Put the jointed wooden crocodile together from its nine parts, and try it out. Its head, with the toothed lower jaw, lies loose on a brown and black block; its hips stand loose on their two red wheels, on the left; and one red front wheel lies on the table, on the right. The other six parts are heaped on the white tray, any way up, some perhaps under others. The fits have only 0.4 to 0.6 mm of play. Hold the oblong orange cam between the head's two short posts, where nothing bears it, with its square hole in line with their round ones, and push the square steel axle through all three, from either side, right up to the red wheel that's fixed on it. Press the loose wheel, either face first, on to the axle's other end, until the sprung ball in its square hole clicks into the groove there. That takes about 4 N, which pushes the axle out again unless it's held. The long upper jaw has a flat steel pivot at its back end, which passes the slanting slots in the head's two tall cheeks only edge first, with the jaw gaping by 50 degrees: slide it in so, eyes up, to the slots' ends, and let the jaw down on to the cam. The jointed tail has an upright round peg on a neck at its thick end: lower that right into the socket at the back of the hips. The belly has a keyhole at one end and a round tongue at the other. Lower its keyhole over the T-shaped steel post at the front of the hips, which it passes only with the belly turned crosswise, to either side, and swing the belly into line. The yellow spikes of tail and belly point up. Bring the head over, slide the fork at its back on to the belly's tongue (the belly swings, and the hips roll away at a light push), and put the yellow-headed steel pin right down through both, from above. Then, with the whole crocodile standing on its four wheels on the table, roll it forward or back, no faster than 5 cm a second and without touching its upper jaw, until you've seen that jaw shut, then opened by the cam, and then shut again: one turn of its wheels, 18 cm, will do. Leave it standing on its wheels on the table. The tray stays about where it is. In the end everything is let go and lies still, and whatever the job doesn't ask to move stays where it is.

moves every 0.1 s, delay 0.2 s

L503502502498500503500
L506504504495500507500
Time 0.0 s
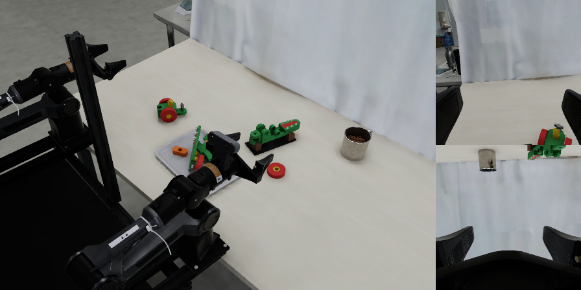C542 R524682448569509571429497570100 L421677552576504565564507424100

L511512509489501515500
L515517512483501521500
L518525514479500526500
L519531515476500529500
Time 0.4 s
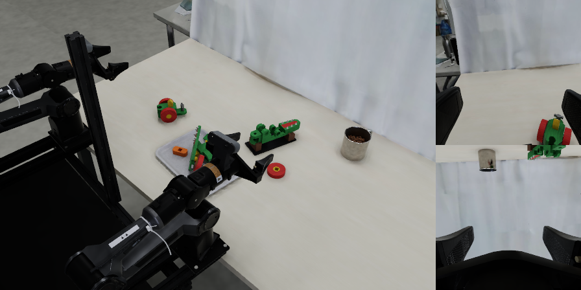C542 R524682448569509571429497570100 L424681554574522563563507423100

L520534513476502530500
L522535510477504530500
L537518488488516524500
L551502467497528517500
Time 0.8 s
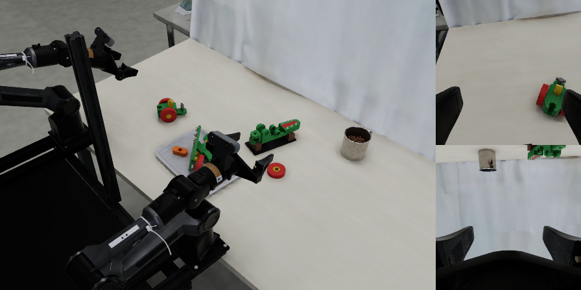C542 R524682448569509571429497570100 L430692559560561551560507420100

L557490451503535511500
L557487444506536509500
L552487437507535508500
L547488433508533507500
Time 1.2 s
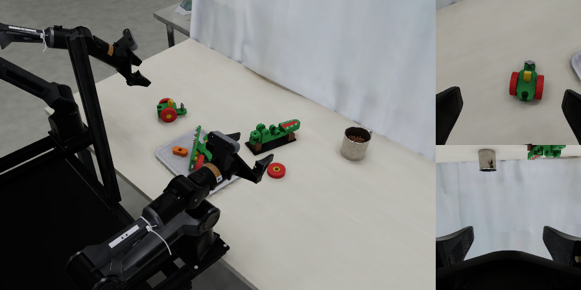C542 R524682448569509571429497570100 L449691542564573525521515403100

L539489430509531505500
L534490427509530504500
L527492428509527502500
L521492430509525501500
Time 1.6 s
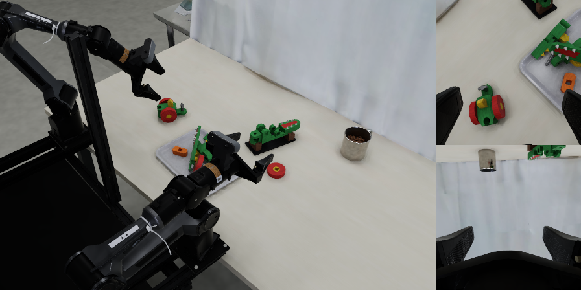C542 R524682448569509571429497570100 L460689522565576510487524404100

L514493440507520500500
L510493449506517500500
L506495464504511499500
L504497474503507499500
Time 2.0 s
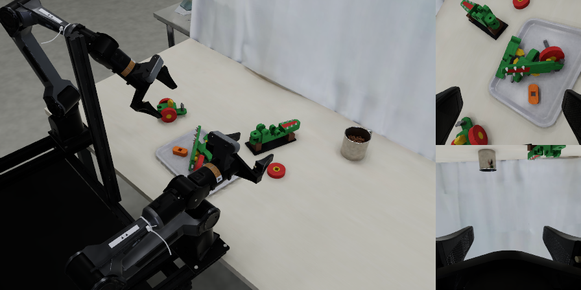C542 R524682448569509571429497570100 L465687500565576499462532413100

L503498486501503500500
L503498493
L503498497
L502499498
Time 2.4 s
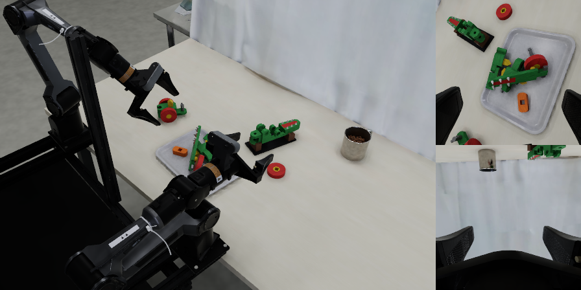C542 R524682448569509571429497570100 L466687495566575497457535417100

L502500498
L502500498
L501499498
hold
hold
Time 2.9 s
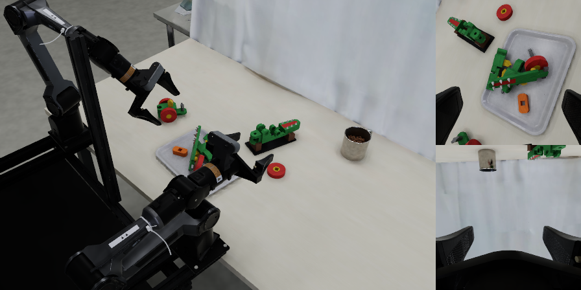C542 R524682448569509571429497570100 L466687494566575497457535417100

hold
hold
R501500501498500503500 L507507500500499502500
R502499502496501505500 L514514502499497504500
R507507507488501512500 L527528505497494508500
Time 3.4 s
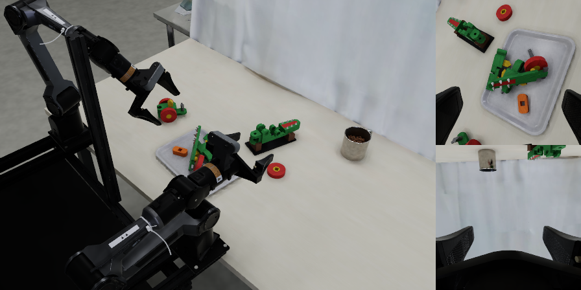C542 R524682448569509571429497570100 L467687494565576497456534417100

R511514511481501517500 L537538508494492510500
R516523515475500522500 L542544511493490510500
R518529516472500524500 L541546514492490509500
R516534519475501527500 L535540514493491507500
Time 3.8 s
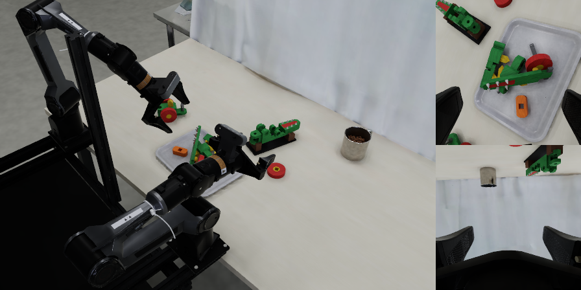C542 R527687452564539567429497570100 L478701497554584500461525412100

R514536520478502528500 L529533514494492505500
R502532529494509536460 L521522511496494502500
R492526538508517542460 L515514509497496501500
R482523544516526548460 L510506505498498499500
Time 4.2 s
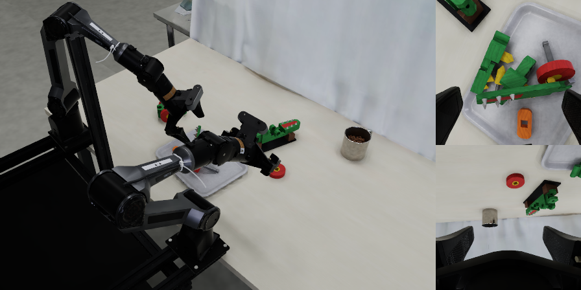C542 R530698459547570554435486574078 L486713501546589500467517407100

R479522546517531550479 L506500503
R478524546514534550492 L504498501
R477526546511535550500 L504497501
R475528544507537548500 L503497502
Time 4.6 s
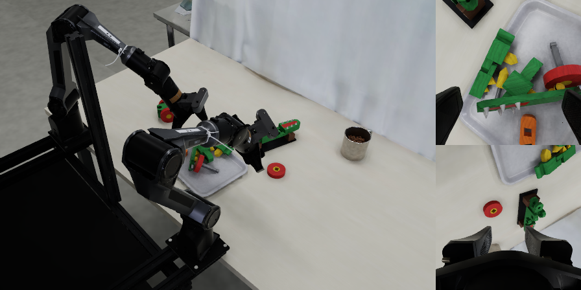C542 R523705472525580555474451583048 L487715502546589499468516407100

R475530542504538547500 L503497502
R477530536501537541500 L503498501
R479531531498534536500 L502498501
R483528525497526527500 L501499500
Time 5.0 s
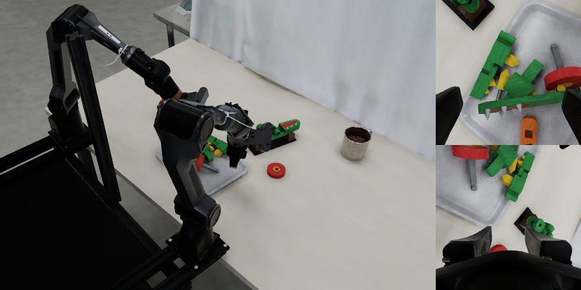C542 R514715485503586552536451579048 L488714502547588499468516407100

R487525521497519520500
R493519516499510511500
R497514514501505505500
R500508509
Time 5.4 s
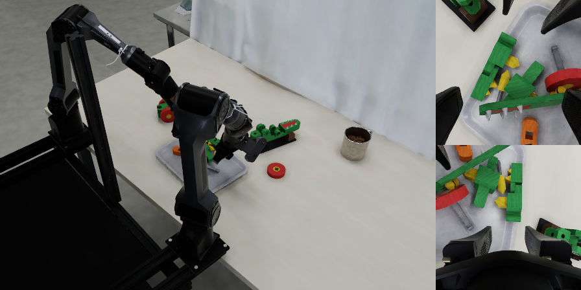C542 R508724492493587548565467568048 L488714502547588499468516407100

R501503506
R502501503
R501501502
R501501502
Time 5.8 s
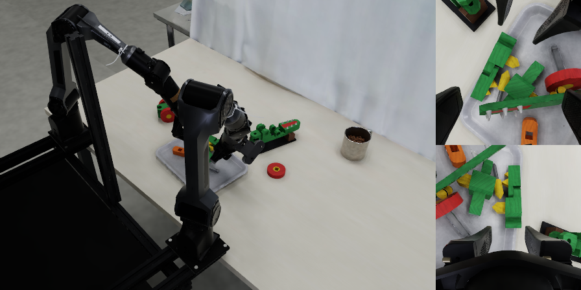C542 R508726494493586550566467567048 L488714502547588499468516407100

R501501502
R501501502
R501500501
hold
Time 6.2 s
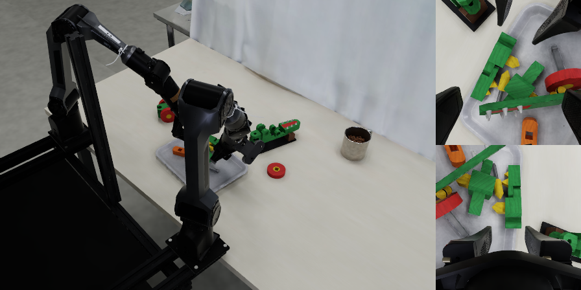C542 R508726494493587550566467567048 L488714502547588499468516407100

hold
hold
R501505505
R501511509
R500514511
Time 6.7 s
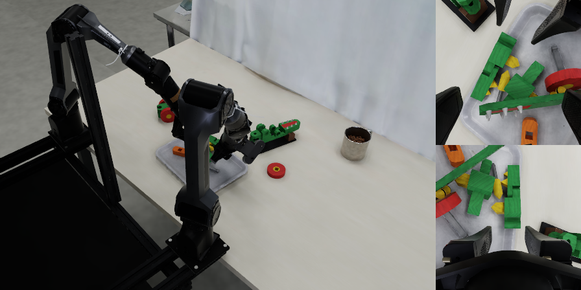C542 R508726494493587550566467567048 L488714502547588499468516407100

R499514510
R499513509
R499512508
R499510507
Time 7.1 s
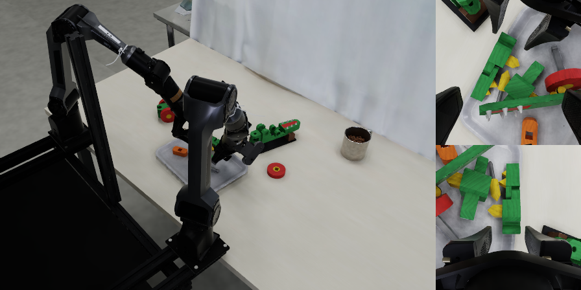C542 R508731498493587549566467568048 L488714502547588499468516407100

R499508506
R499505504
R500502502
R500501500500499500460
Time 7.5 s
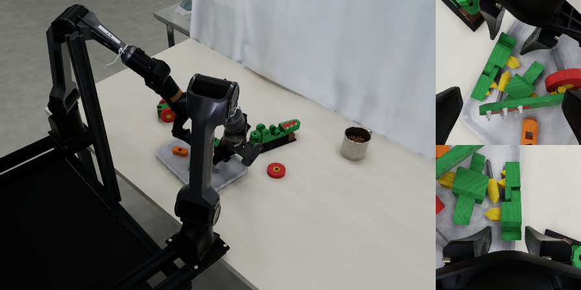C542 R508734500493587550566467567048 L488714502547588499468516407100

R500500500500499500460
R499500500500500500467
R499500500500500500473
R499500499500500500473
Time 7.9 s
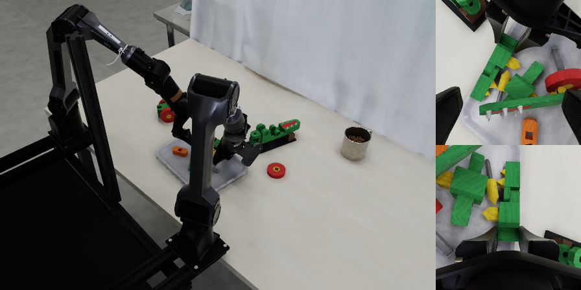C542 R508734500493587550565466568028 L488714502547588499468516407100

R500500499500500500473
hold
hold
hold
